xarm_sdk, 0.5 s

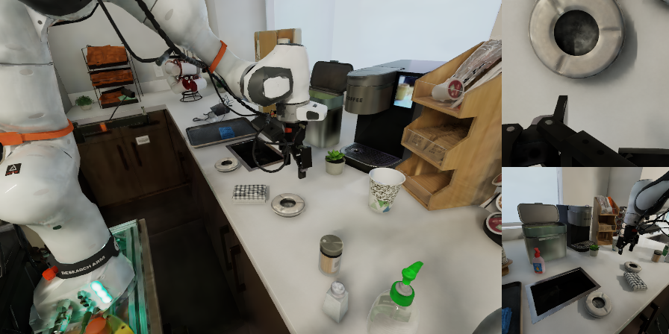R 564 -17 98, 1 -3 -100, 10 99 -3, 88. Camera 202 -547 484, 34 80 -49, 90 -43 -9
arm.set_servo_cartesian([564.3, -17.5, 97.5, -178.5, 0.6, 174.4])
arm.set_gripper_position(850)

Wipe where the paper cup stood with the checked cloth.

arm.set_servo_cartesian([486.0, 25.9, 89.2, -179.4, 0.4, 157.8])
